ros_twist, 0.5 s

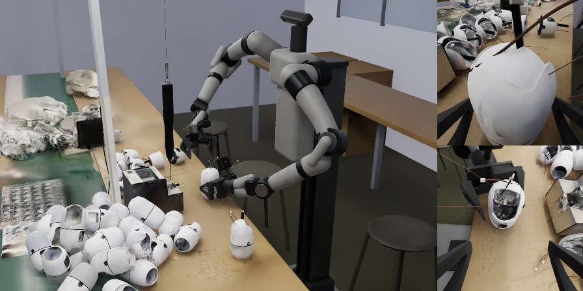R 336 -84 129, 10 81 -58, 99 -1 15, 89. L 335 20 52, 41 -88 -24, -91 -42 -1, 89. Camera 930 1692 857, -33 -88 -34, -94 35 0

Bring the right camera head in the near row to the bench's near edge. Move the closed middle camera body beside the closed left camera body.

right_twist: {linear: {x: 0.015, y: -0.037, z: 0.000}, angular: {x: -0.11, y: -0.13, z: 0.18}}
right_gripper: {position: 0.090}
left_twist: {linear: {x: -0.021, y: 0.042, z: 0.018}, angular: {x: 0.01, y: 0.00, z: -0.01}}
left_gripper: {position: 0.090}
